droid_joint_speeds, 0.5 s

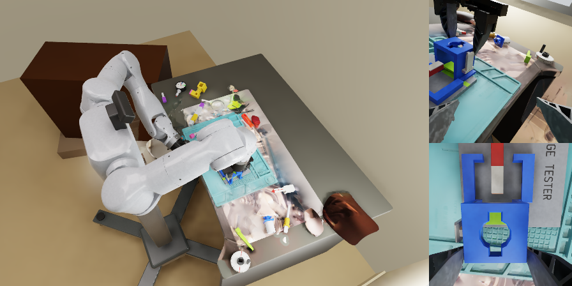R joints 28 -80 -67 -93 79 22 30, 405 -115 67, 0 0 -100, 100 3 0, 54. L joints 27 -29 32 -123 -64 -15 9, 269 -19 80, 38 -84 -39, -83 -49 26, 82. Camera 68 -577 1118, 26 51 -82, 89 -45 0

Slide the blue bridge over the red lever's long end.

[-0.02, -0.03, 0.03, 0.02, 0.03, 0.03, -0.01, 0.54, 0.00, 0.00, 0.00, 0.00, 0.00, 0.00, 0.00, 0.00]
